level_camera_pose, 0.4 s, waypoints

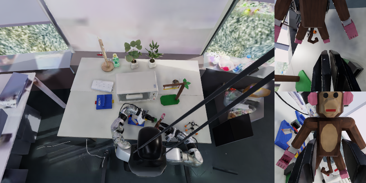R 144 1007 276, -90 -17 41, 35 -84 41, 32. L 98 1035 325, 88 36 -31, -47 79 -41, 0. Camera 1137, -1 88 47, 100 1 0
R536752319410483541535416541032 L525759331588536469453579459000

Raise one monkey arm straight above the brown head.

R537754321414475544544420541000
